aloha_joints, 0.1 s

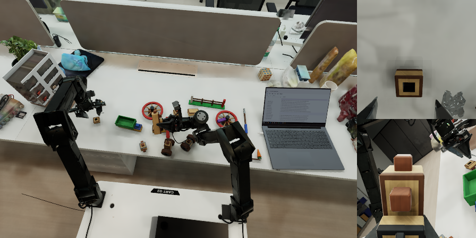R joints 30 122 58 78 -68 50, 312 65 161, -16 98 9, 75 19 -63, 31. L joints 17 117 98 -70 0 -4, 378 422 62, 0 0 -100, 36 -93 0, 54. Camera -101 -41 888, 52 3 -85, 9 -100 2
[0.301, 2.038, 1.714, -1.221, 0.007, -0.068, 0.60, 0.530, 2.123, 1.013, 1.356, -1.194, 0.881, 0.35]

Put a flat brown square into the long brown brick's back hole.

[0.299, 2.043, 1.698, -1.201, 0.007, -0.070, 0.60, 0.530, 2.123, 1.013, 1.356, -1.193, 0.881, 0.00]
